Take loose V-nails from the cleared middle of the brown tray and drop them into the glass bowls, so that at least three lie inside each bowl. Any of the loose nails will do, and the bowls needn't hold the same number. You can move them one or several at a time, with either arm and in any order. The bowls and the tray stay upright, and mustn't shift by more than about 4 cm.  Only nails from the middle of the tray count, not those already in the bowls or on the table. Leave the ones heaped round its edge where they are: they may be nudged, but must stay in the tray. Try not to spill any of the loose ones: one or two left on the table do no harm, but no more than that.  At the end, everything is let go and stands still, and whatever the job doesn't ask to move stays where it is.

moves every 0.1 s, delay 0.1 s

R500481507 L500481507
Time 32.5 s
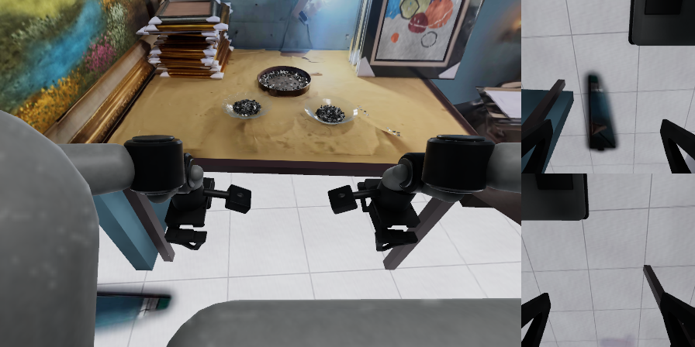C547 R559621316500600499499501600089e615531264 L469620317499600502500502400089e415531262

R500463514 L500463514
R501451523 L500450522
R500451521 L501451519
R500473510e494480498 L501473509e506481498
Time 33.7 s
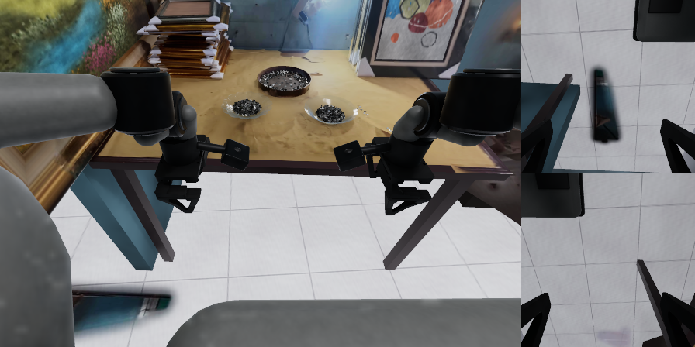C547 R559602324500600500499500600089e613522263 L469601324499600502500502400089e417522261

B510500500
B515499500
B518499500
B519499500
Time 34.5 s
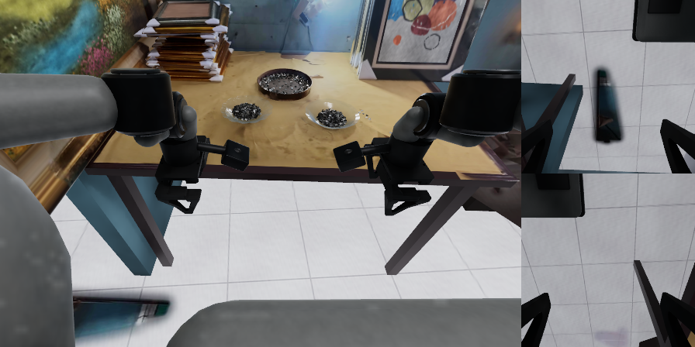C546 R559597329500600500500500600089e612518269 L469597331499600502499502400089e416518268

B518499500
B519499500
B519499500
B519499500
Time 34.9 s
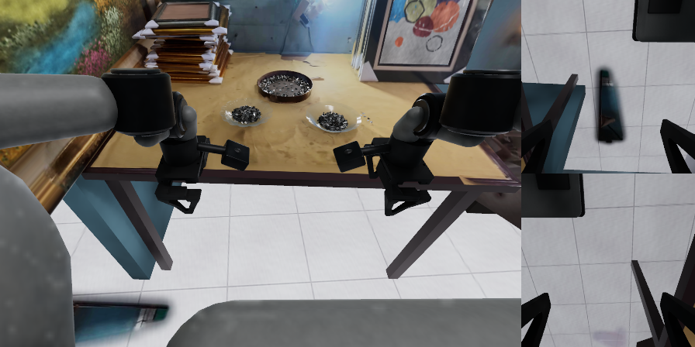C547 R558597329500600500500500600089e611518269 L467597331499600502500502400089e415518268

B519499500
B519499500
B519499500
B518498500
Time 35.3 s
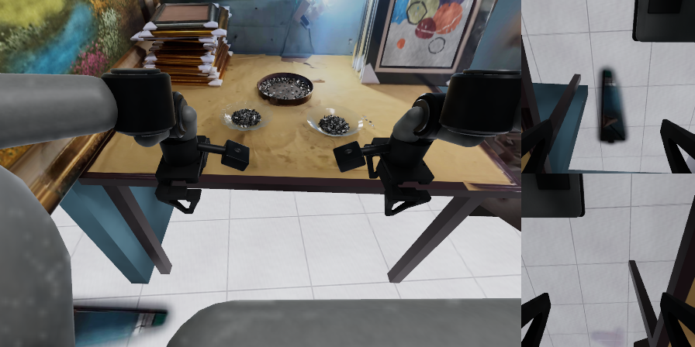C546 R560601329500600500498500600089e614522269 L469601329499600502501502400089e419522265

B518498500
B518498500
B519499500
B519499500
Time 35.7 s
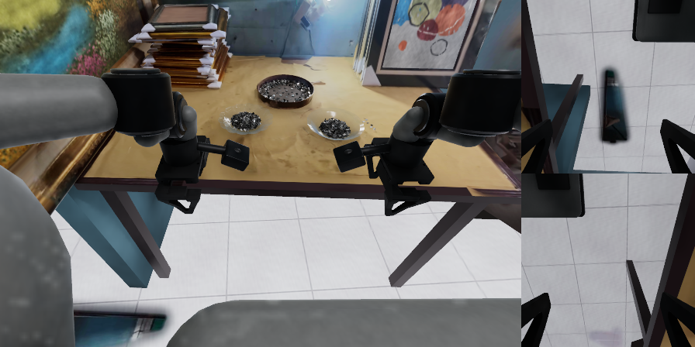C547 R559596329500600500498500600089e613516268 L469595329499600502501502400089e418516266

B519499500
B519499500
B519499500
B518499500
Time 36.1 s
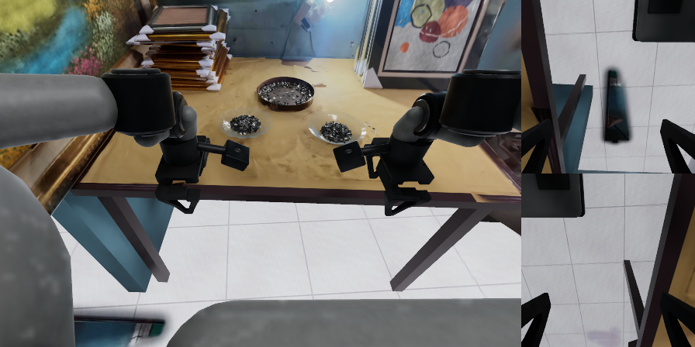C545 R560598331500600500498500600089e614518271 L469597331499600502501502400089e418518267

B518499500
B518499500
B519499500
B519499500
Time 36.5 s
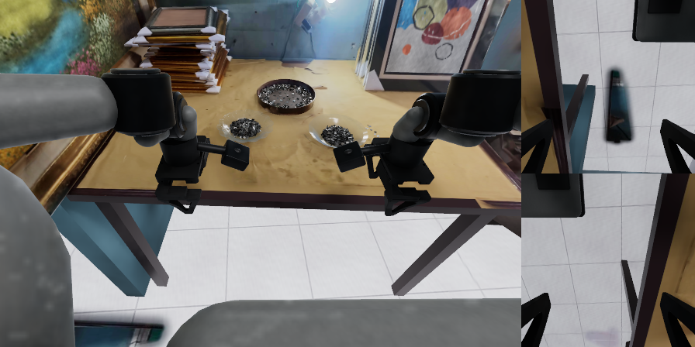C546 R558596330500600500499500600089e612517270 L468595331499600502500502400089e417516267

B519498500
B519498500
B519498500
B519499500
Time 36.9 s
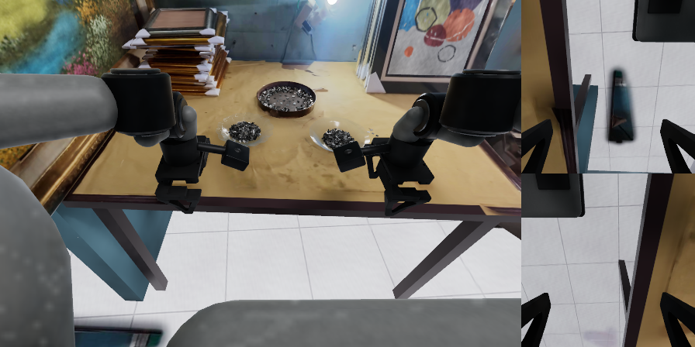C546 R559596330500600500498500600089e613517270 L469595330499600502501502400089e417516267

B518499500
B518499500
B518499500
B519499500
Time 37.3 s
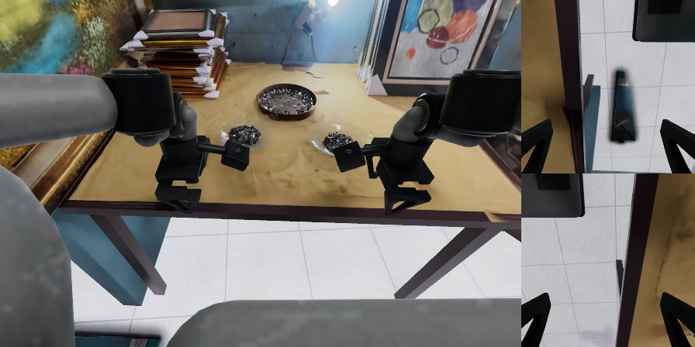C545 R560597331500600500500500600089e613517270 L469596333499600502499502400089e417517270

B519499500
B519499500
B519499500
B518499500
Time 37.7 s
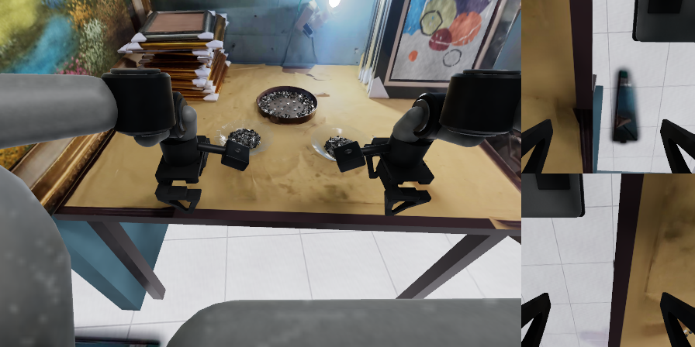C546 R559599331500600500499500600089e613519271 L469598332499600502500502400089e417519268

B518499500
B518498500
B519498500
B519498500
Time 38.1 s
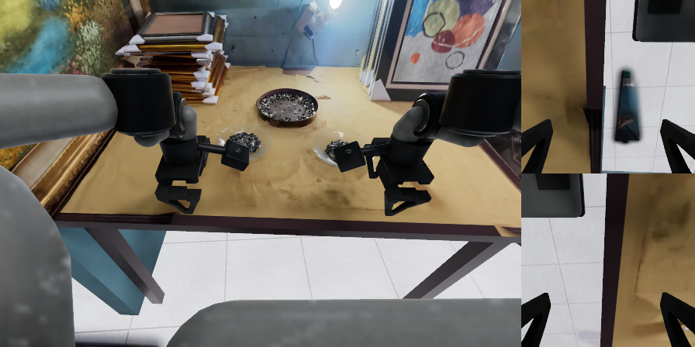C546 R560597332500600500498500600089e613517271 L469596332499600502501502400089e418517268

B519499500
B519499500
B519499500
B519499500
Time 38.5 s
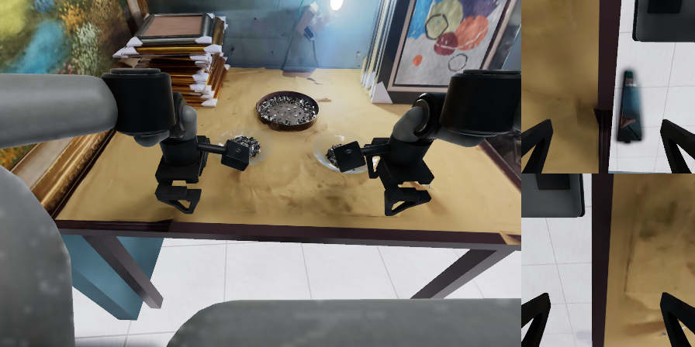C546 R558599332500600500499500600089e611519271 L468598333499600502500502400089e416519270

B519499500
B518499500
B518499500
B518499500
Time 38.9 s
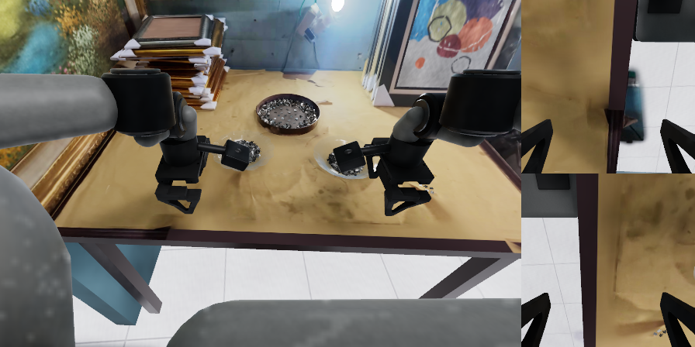C547 R560598330500600500498500600089e614518270 L469597330499600502501502400089e418518266

B518499500
B519498500
B519498500
B519498500
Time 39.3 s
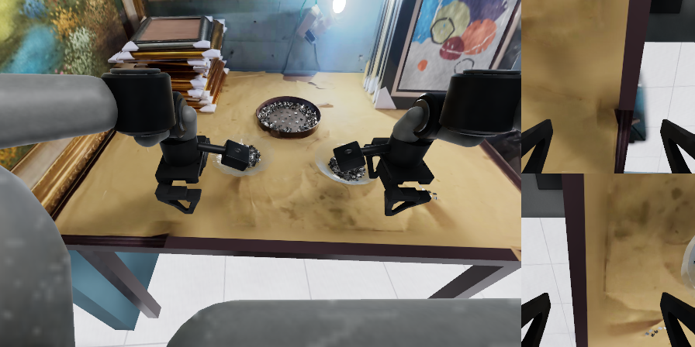C546 R562598331500600500499500600089e616519271 L472597331499600502500502400089e420518268

B519499500
B519499500
B519499500
B518499500
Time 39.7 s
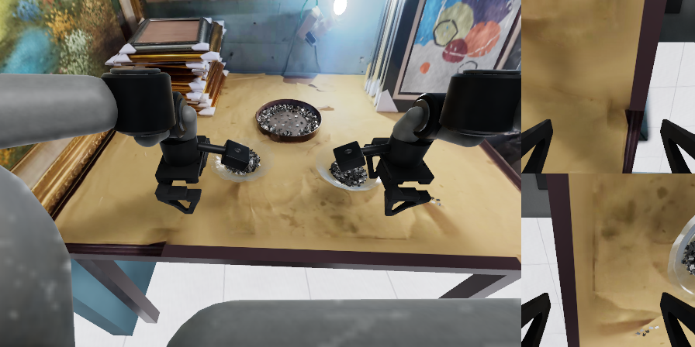C545 R557597333500600500501500600089e610517271 L467596335499600502498502400089e414517272

B518499500
B518499500
B519499500
B519499500
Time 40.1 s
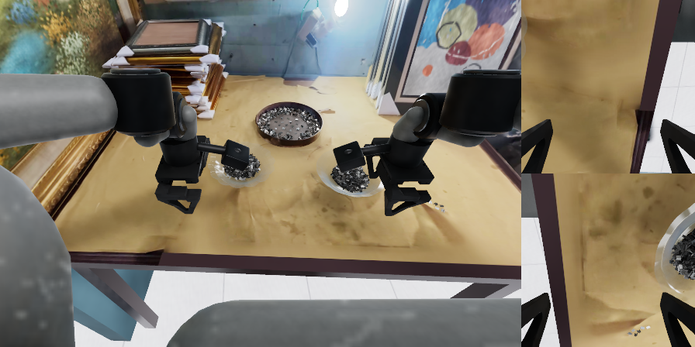C546 R559596330500600500499500600089e612517270 L468596331499600502500502400089e417517267

B519499500
B519498500
B518498500
B518498500
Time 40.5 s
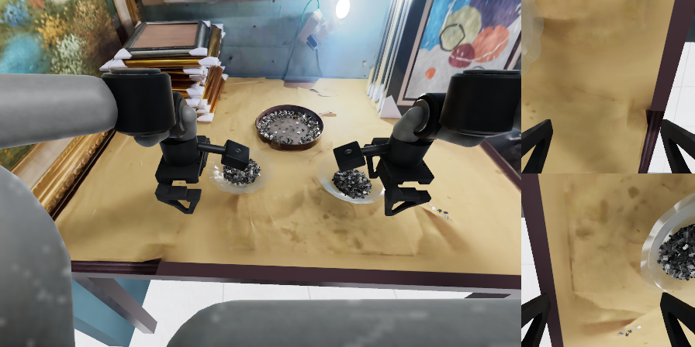C546 R556594331500600500500500600089e609515270 L465594333499600502499502400089e413515271

B518499500
B519499500
B519499500
B519499500
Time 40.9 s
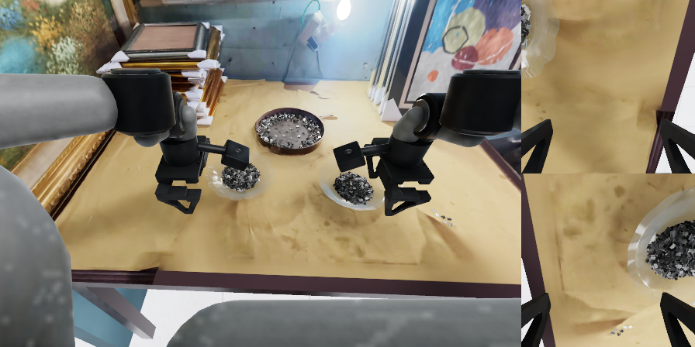C546 R560598333500600500498500600089e614518273 L470597333499600502501502400089e418518269

B519499500
B519499500
B519499500
B519499500
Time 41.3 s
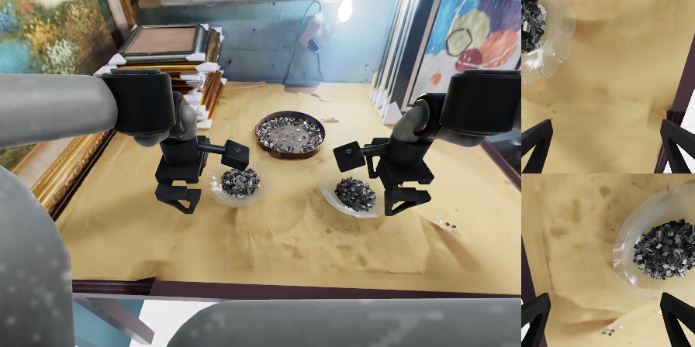C546 R556597331500600500499500600089e610518270 L466597331499600502500502400089e414518268

B518499500
B518499500
B518498500
B518498500
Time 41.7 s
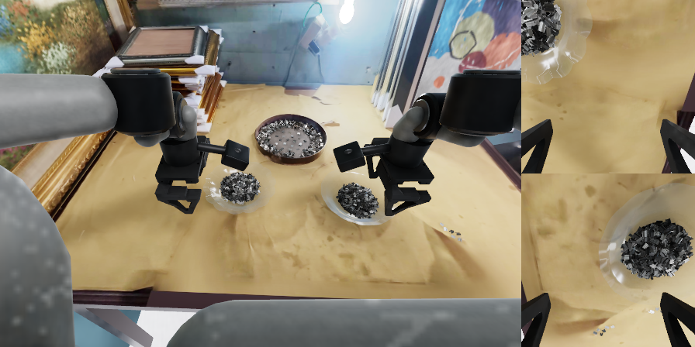C546 R560598327500600500499500600089e614518266 L470597327499600502500502400089e418518264

B519498500
B519499500
B519499500
B519499500
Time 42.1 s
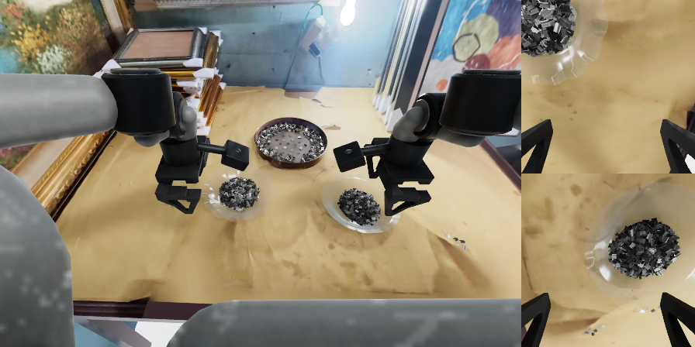C546 R560599329500600500500500600089e613519269 L469598331499600502499502400089e417519268

B519499500
B519499500
B518499500
B518499500
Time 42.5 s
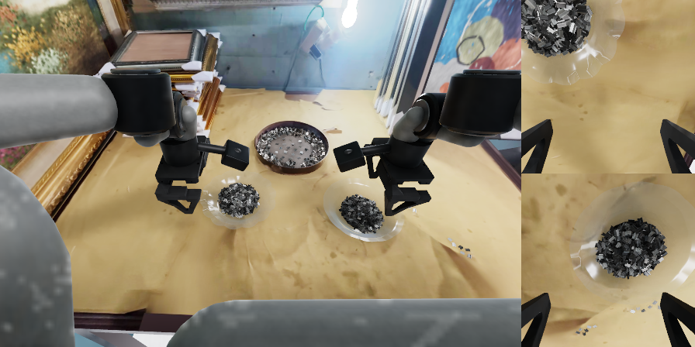C546 R559599329500600500499500600089e613519269 L469598330499600502500502400089e417519267

B518499500
B519499500
B519498500
B519498500
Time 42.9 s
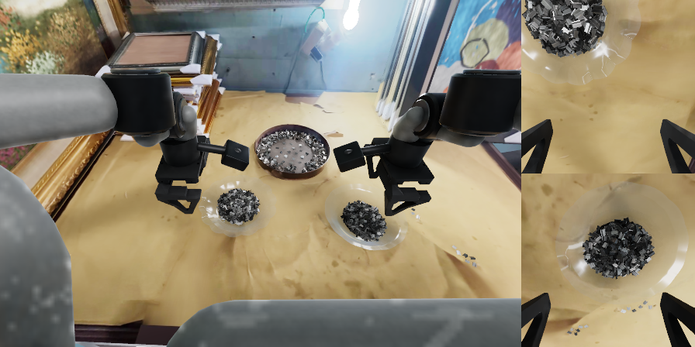C546 R554596332500600500499500600089e608516272 L464595333499600502500502400089e412516270

B519498500
B519499500
B514499500
B509499500
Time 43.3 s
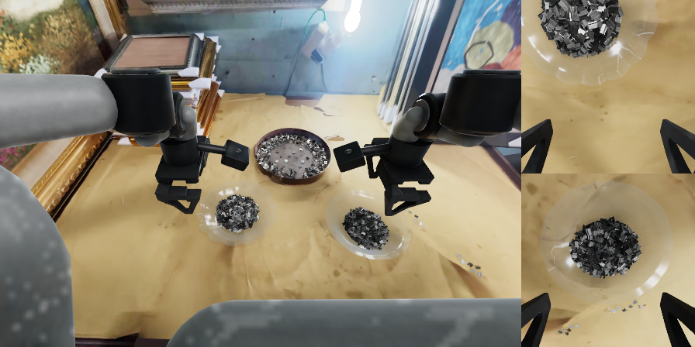C545 R558597330500600500498500600089e612517270 L468596331499600502501502400089e416517267

hold
hold
hold
hold
R492502511500495500460
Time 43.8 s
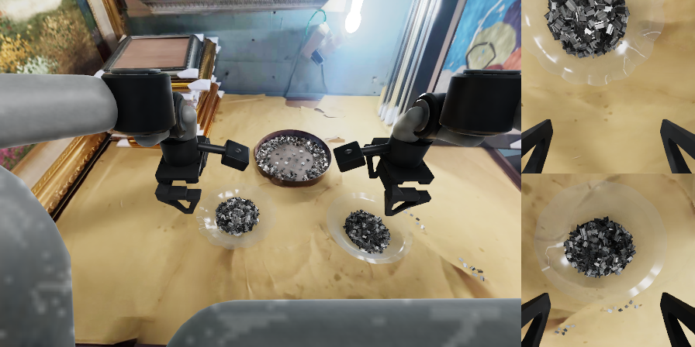C546 R556598329500600500498500600089e610519270 L466597329499600502501502400089e414518265

R484504522500490500460
R478507528500489500465
R476507528500491500486
R477506528500492500500
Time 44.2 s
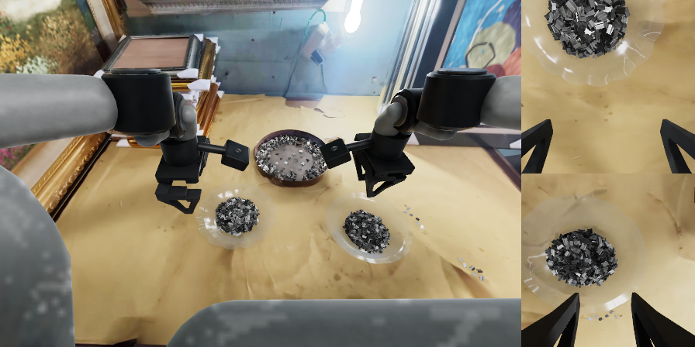C546 R549601338500600499486501599039e606523278 L466597329499600502501502400089e414518265

R477505528500491500500
R477505529500491500500
R477505528500492500500
R477506527500492501500
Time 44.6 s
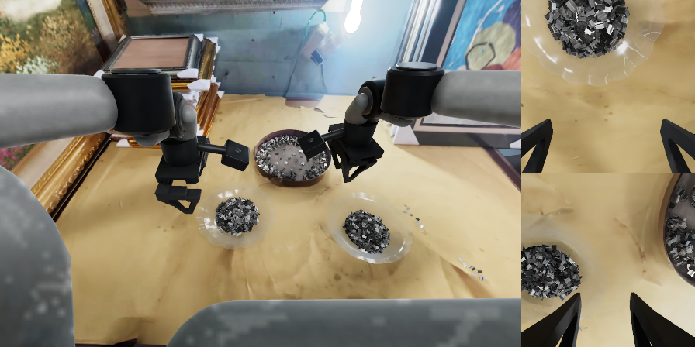C546 R541603349501600499474501597039e600528288 L466597329499600502501502400089e414518265

R476506528500491501500
R478506527500492500500
R477506527500492500500
R476506528500492500500
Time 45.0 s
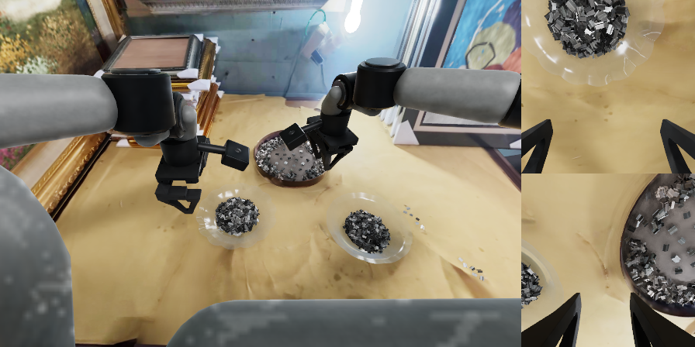C546 R532606360500600499463501593039e591533296 L466597329499600502501502400089e414518265

R477506527500492500500e473506519
R477506526500492500500e471504518
R476504529501492500500
R475504527501491500500
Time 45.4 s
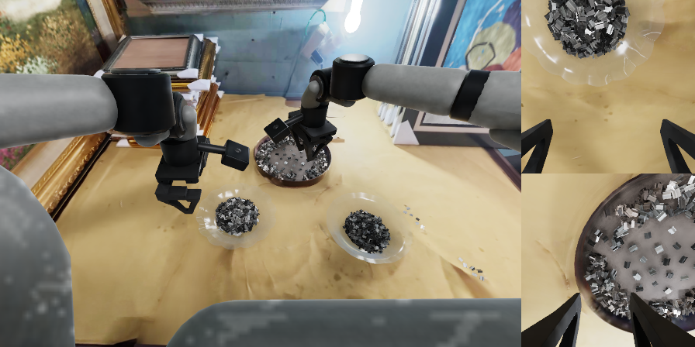C546 R524609372501600499453501588039e580537303 L466597329499600502501502400089e414518265

R478508523500492501500
R483514517499493500500
R488516513499495499500
R488511511500496500500
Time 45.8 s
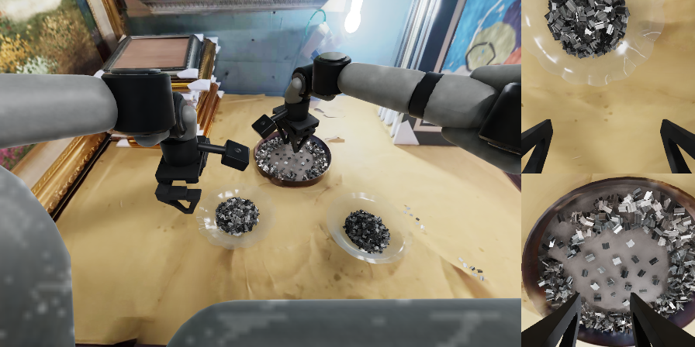C546 R517613380501600500444500583039e570541307 L466597329499600502501502400089e414518265

R489507509500496501500e481499505
R494504505e487496503
R498504503
R498505502
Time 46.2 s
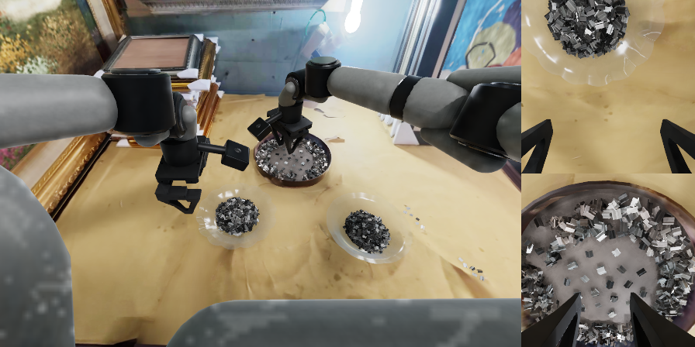C546 R514615383499600500442500581039e565542309 L466597329499600502501502400089e414518265

R499507501
R499507501
R499507501
R500506501
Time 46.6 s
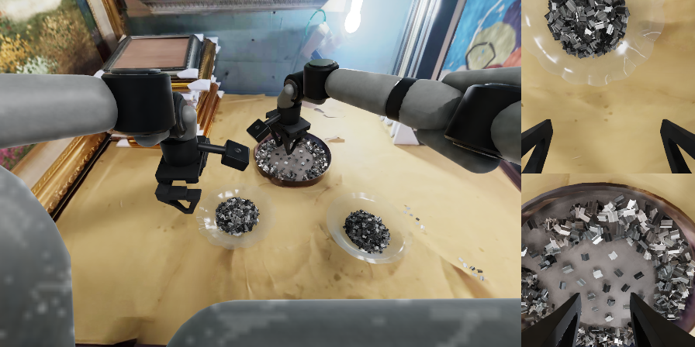C546 R514617383500600500441500581039e564542309 L466597329499600502501502400089e414518265

R500506501
R500506502
R500504501
hold
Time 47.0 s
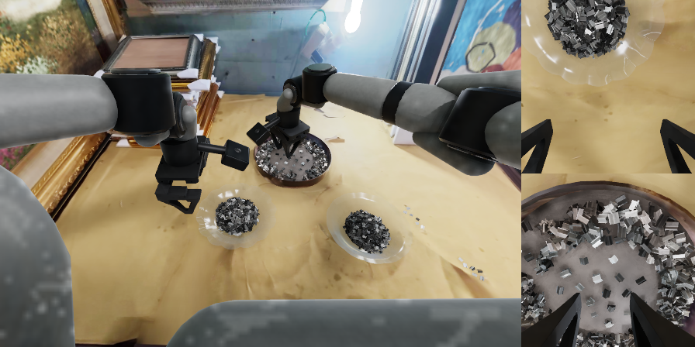C546 R514620383500600499441501581039e563543309 L466597329499600502501502400089e414518265

hold
hold
R500502501
R500504502
R500505501500501499500
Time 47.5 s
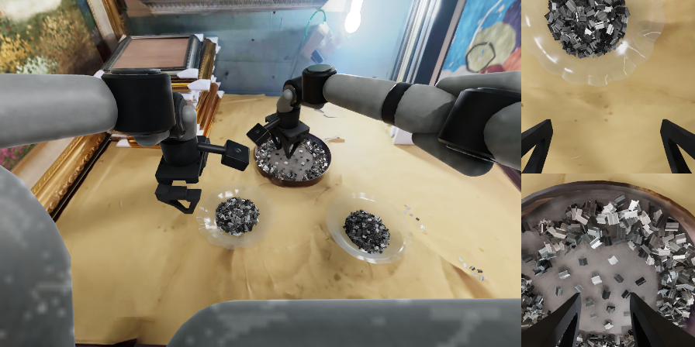C546 R514620383500600500441500581039e562544309 L466597329499600502501502400089e414518265

R500506501
R500506501
R501507501500502500500
R502506501
